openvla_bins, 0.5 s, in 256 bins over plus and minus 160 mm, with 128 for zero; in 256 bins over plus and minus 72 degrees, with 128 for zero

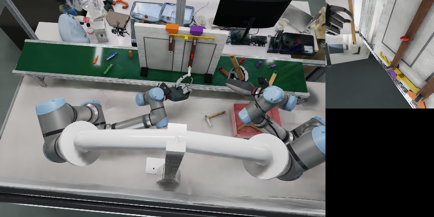R 429 -232 1342, 24 -77 59, -87 11 49, 25, tips -36 109 199, -34 150 201, -24 122 123, -46 121 109, -64 115 91. L 169 -200 1506, 38 -92 11, 70 36 62, 40, tips 40 103 198, 36 157 200, 26 121 119, 47 120 105, 66 113 87. Camera 1623, 0 -40 -92

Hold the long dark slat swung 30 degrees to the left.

128 128 128 128 128 128 0 128 128 128 128 128 128 128 128 128 128 128 128 128 128 128 131 106 137 128 128 127 126 128 128 128 128 128 128 128 128 128 128 128 128 128 128 128
